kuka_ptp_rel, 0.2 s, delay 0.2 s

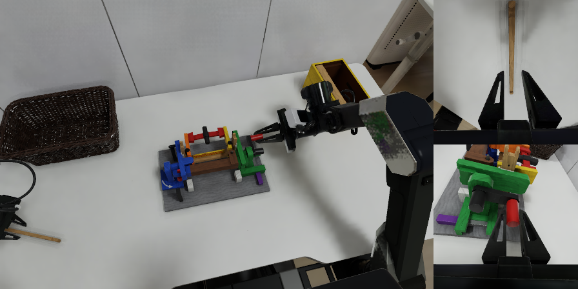R joints 4 129 -67 1 74 -73, 383 -147 76, 8 96 -25, 97 -2 25, 15. L joints 24 114 -82 60 1 -42, 275 454 53, 1 -1 -100, 91 -42 1, 22. Camera 43 44 671, 49 -11 -86, -22 -98 0

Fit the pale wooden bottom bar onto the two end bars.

R: GRIP(0.0)
L: PTP_REL {A1 0.13, A2 -0.22, A3 2.15, A4 -2.42, A5 -0.13, A6 -0.28}
L: GRIP(20.9)
